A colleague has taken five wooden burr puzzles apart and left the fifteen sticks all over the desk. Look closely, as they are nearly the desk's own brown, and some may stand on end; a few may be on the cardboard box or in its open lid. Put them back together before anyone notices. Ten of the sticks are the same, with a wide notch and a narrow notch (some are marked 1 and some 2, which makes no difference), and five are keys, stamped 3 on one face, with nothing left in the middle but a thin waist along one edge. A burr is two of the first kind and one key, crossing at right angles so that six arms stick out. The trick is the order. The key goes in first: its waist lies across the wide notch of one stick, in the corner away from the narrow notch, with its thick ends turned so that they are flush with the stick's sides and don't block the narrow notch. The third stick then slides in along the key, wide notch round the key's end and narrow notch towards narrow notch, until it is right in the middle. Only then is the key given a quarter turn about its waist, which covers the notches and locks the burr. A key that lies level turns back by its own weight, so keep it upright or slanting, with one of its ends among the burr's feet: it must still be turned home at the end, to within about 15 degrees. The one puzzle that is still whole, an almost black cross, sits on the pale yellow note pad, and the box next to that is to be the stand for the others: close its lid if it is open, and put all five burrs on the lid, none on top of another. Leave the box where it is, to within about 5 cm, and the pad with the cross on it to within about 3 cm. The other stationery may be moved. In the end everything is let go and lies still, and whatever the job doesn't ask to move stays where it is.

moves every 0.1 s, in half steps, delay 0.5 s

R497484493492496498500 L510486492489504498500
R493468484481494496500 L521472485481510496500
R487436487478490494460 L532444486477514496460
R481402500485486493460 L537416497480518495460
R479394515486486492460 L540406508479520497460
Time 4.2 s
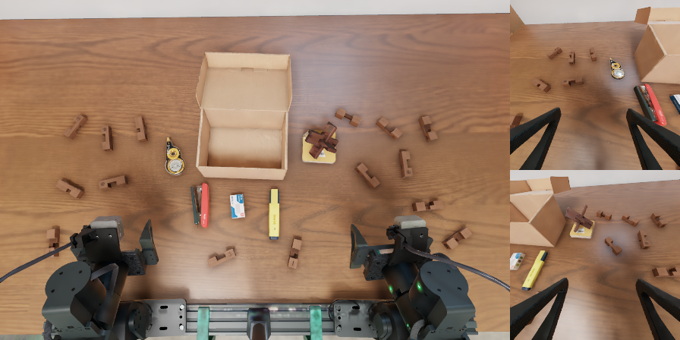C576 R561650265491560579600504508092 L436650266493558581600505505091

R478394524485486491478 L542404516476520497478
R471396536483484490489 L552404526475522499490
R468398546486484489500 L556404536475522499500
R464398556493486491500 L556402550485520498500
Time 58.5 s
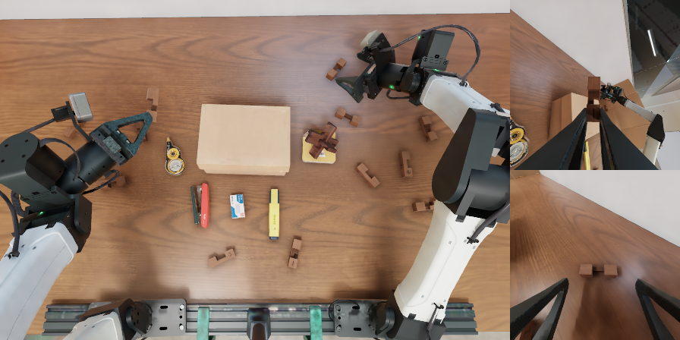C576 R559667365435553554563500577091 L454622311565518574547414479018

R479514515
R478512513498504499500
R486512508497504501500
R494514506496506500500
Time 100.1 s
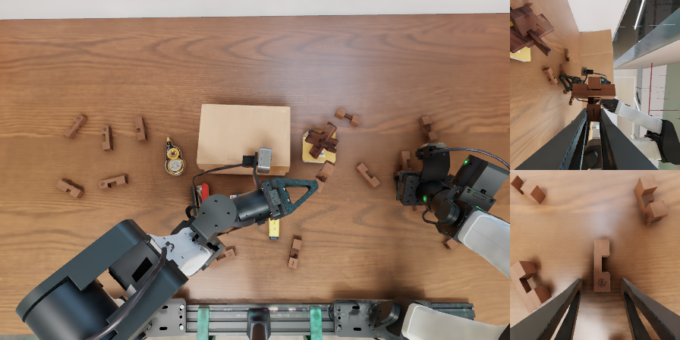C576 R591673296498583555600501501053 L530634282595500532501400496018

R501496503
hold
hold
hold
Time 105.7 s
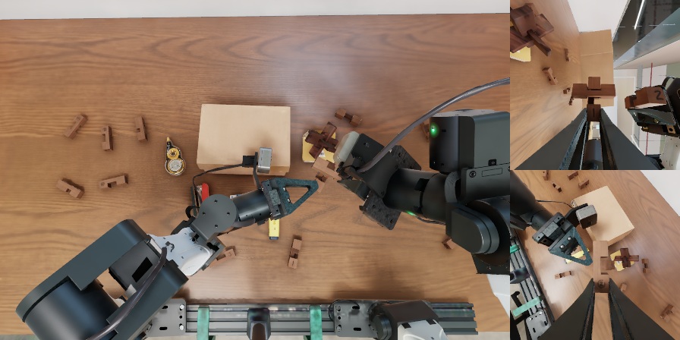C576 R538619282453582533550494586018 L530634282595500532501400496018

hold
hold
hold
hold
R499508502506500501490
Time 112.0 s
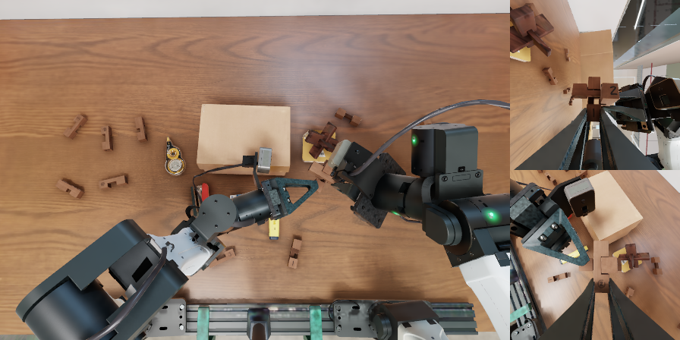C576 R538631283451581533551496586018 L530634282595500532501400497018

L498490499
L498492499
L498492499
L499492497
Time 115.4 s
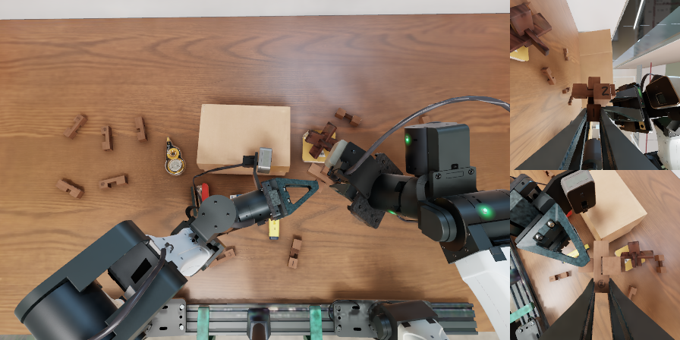C576 R537632283453583531552498586018 L530633282595499532500400496018

R499510502495500501490
R499516502493500500490
R499520502491500499490
R499524502490500501490
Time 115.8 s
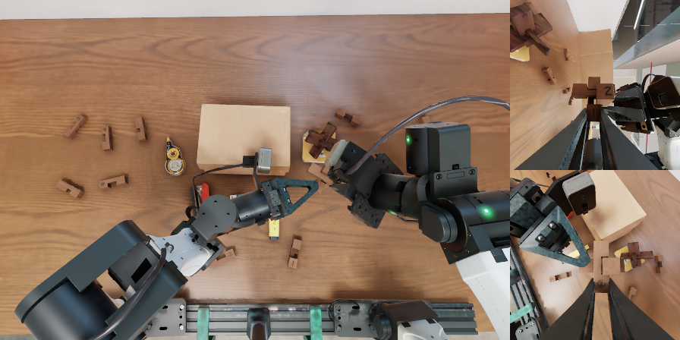C576 R537632283452582531552498586018 L530633282595499532501400496018

R499526502488500500490
R499522502491500499490
R499518502493500500490
R500514500493500500490 L500494500
R500514500493500500490 L500494500
R500514500 L501494498
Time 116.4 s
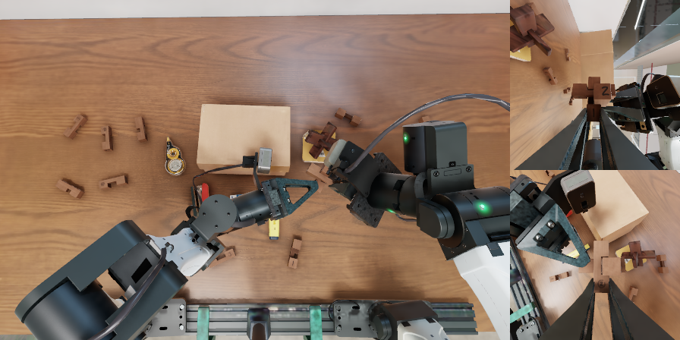C576 R537633283453583529552500586018 L530634282595500533501400497018

R500514500 L501494498
R498510499 L498496499
R498506499 L500496500
L501496498
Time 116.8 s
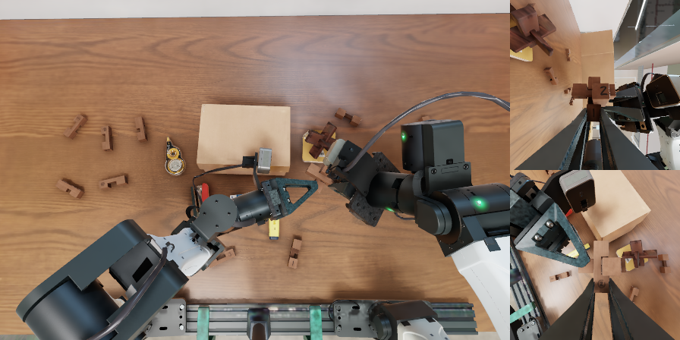C576 R537634283453584528552501586018 L530634282594500533501400497018

hold
hold
hold
hold
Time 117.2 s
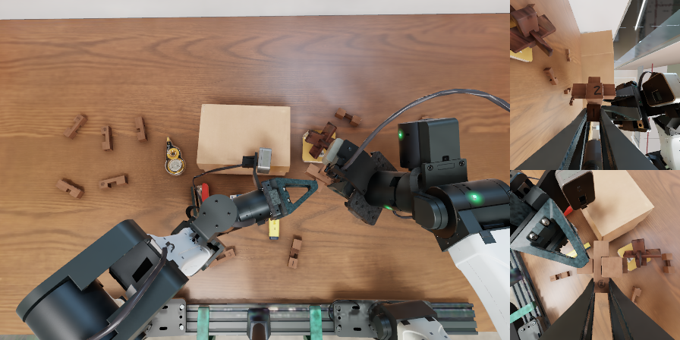C576 R537635283453584526552502586018 L530634282594500533501400497018

R498500499500500500536
R498500499500500500536
R501500498500500500526
R504502500
R504502500
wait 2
R509492496
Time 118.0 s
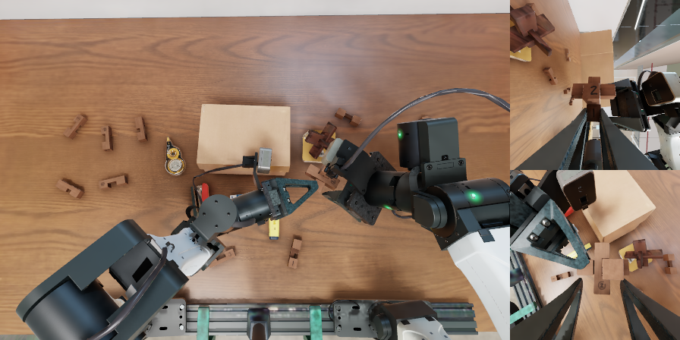C576 R537635283452584525551504586052 L530634282595500532501400497018

R516480493
R522462490
R528442496508500498500
R523432497508498498500
R514428497504498498500
R501418529518498497500
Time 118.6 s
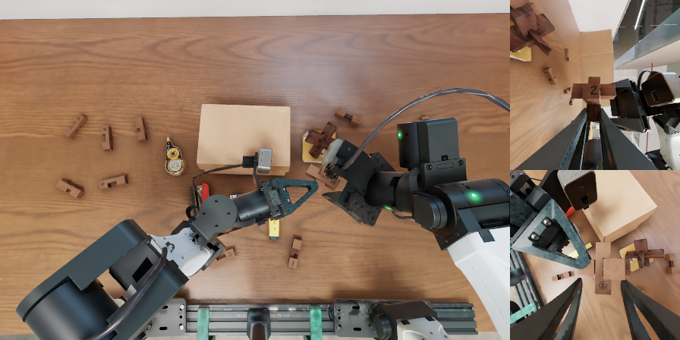C576 R537636281452585523552506585052 L530634282595500532501400497018

R494408564532500494500
R491446550525498494484
R490486529511498493484
R491512507501498494492
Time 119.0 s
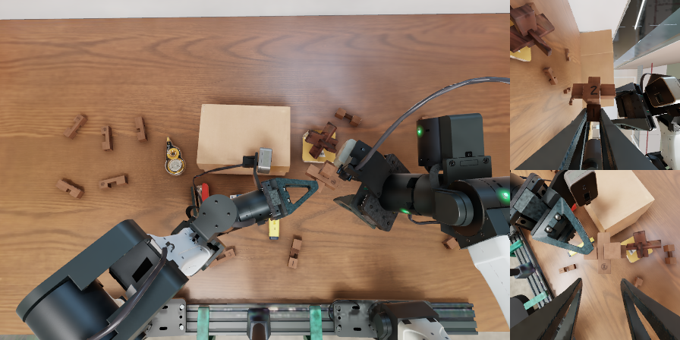C576 R541628279454586520553508585052 L530634282595500532501400497018

R491516504499498495500
R493518500
R494524499496498495500
R493528496496498495500
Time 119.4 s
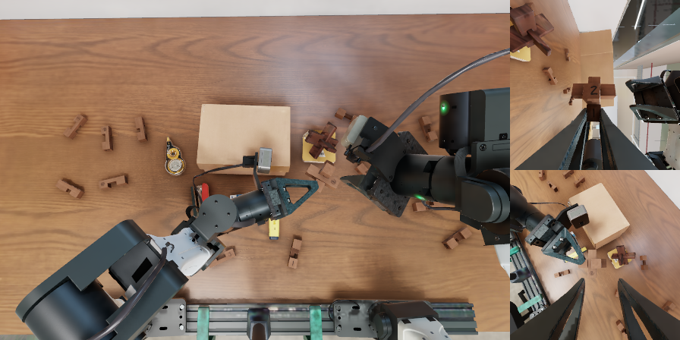C576 R540618286454584530552497586037 L530634282595500532501400496018

R493530496494498494500
R496524495496500495500
R500520496
R502516497
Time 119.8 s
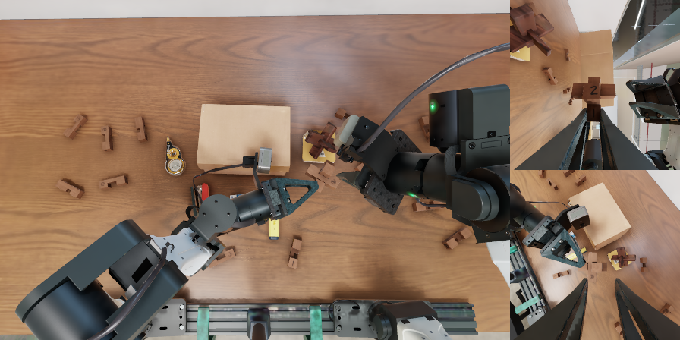C576 R538618287455584530550496586037 L530634282595500532501400496018

R502514497
R502514497
R502512497
R501506498
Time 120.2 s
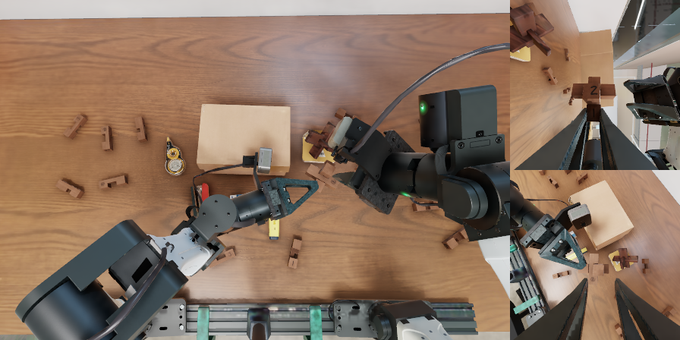C576 R537620286455584529549496587037 L530634282595500532501400496018

hold
hold
hold
R491512504501500498500
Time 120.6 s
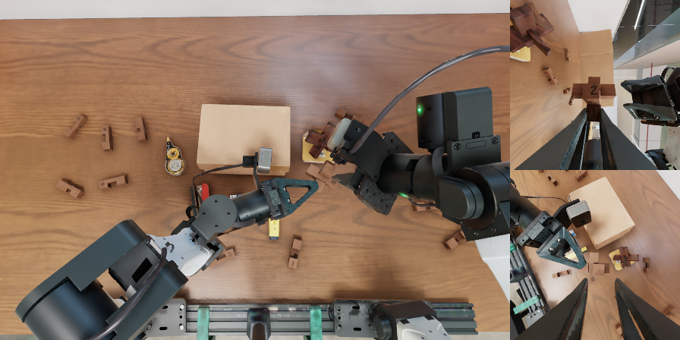C576 R538622286456585528550497587037 L530634282595500532501400496018

R487522506499502497500
R489524503
R492524505495504497500
R492522505497504498500
R492522505497504498500
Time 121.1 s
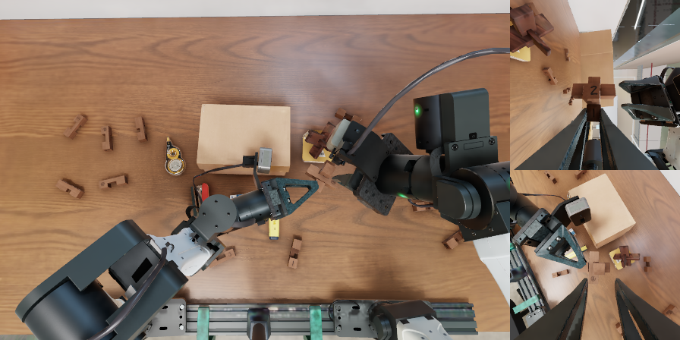C576 R537622287457585529550496587037 L530634282595500532501400496018

R493520503497504498500
R496516502
R496516502
R495516504498504496500
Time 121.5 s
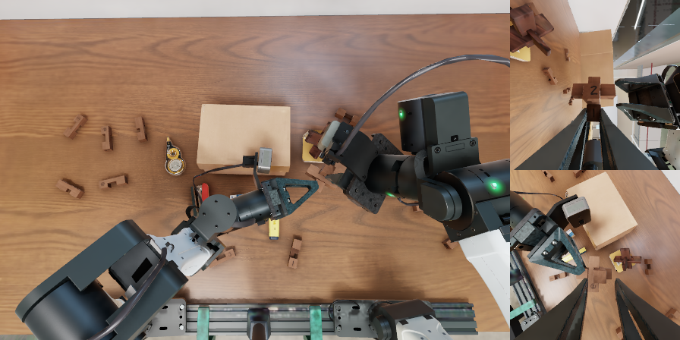C576 R535625288458586529550495587037 L530634282595500532501400496018

R495516504
R499512502
R502510501
R502506501
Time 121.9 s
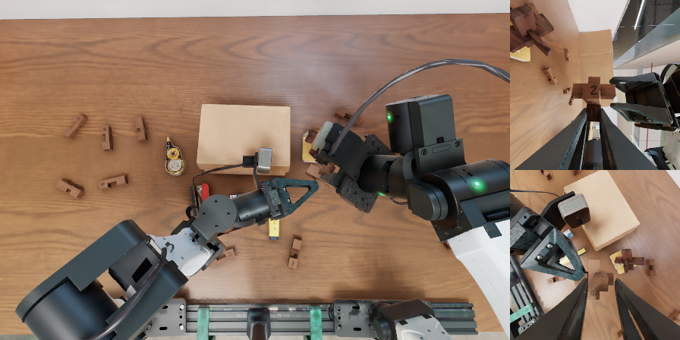C576 R534628288459586530551495586037 L530634282595500532501400496018

R502506501
R500504500
R500504500
hold
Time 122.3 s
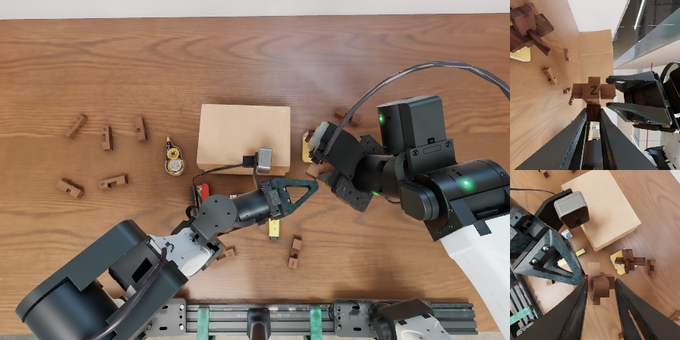C576 R533629288460587530552495585037 L530634282595500532501400496018

hold
hold
hold
hold
R500500500500500500464
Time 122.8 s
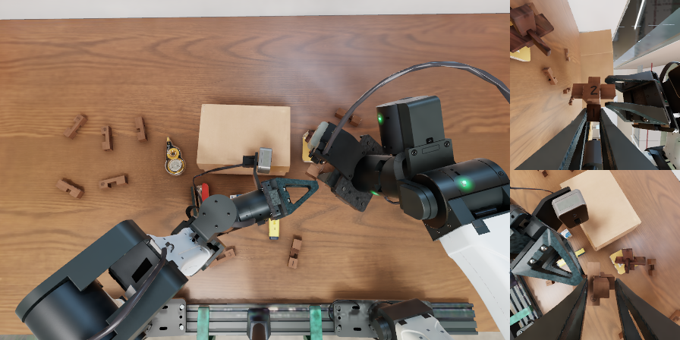C576 R533630288460587529552495585037 L530634282595500532501400496018

R500500500500500500464
R500500500500500500483
R500500500500500500483
R500500500500500500483
R504500505499516502490
R508500510499534502490
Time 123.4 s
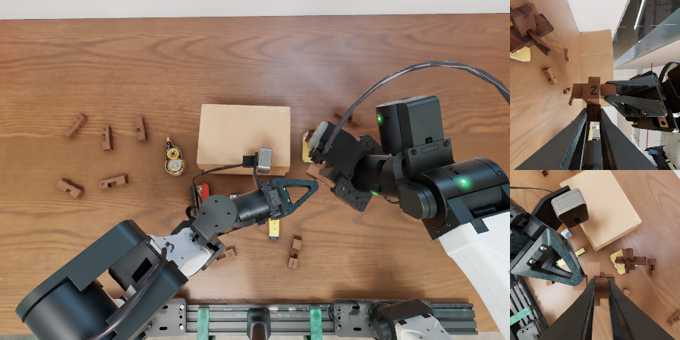C576 R533630288460587529552495585018 L530634282595500532501400496018

R511500509499544502490
R513496506499548502490
R516496505499552502490 L500496496
R517496503499554502490 L500496496
R518496501502556501490 L500496496
R518498501502558501490 L500498496
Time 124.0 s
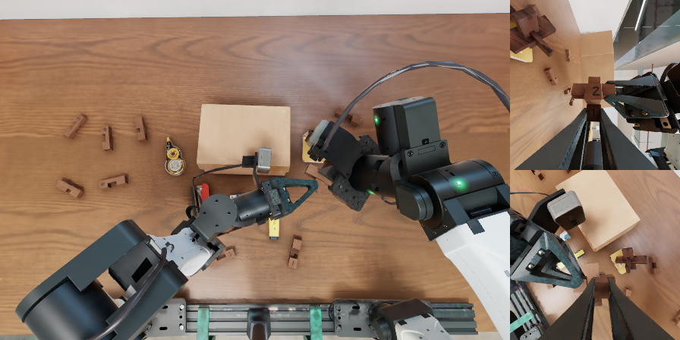C576 R533630289462587532560497580018 L530634282594501534502400497018

R519498500502558501490 L500498496
R519500500502560501490 L500498496
R519500500502560501490 L500500496
R519500500501560503490
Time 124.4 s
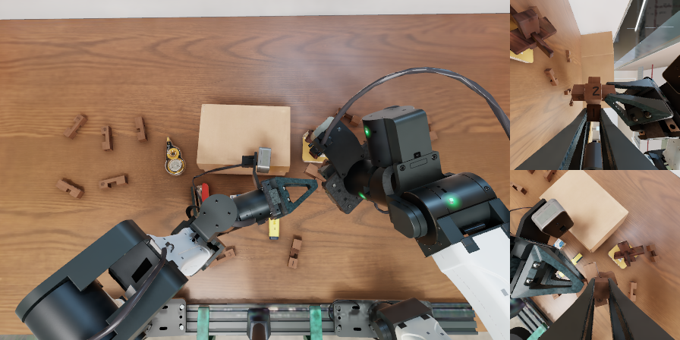C576 R533630289469587539577498564018 L530634282594500534501400497018

R520500498501560503490
R518502497501558503490
R519502495500558500490
R519502495500558500490
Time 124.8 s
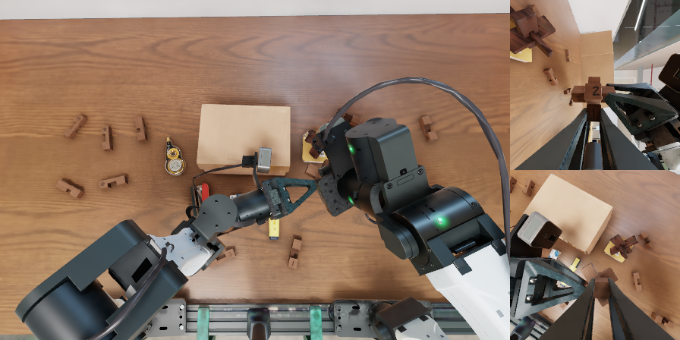C576 R533630288480587546590498543018 L530634282594500533501400497018

R516502496500558500490
R514500499499560502490 L498500503
R513498501499558502490 L499500506
R512498500502558501490 L499500506
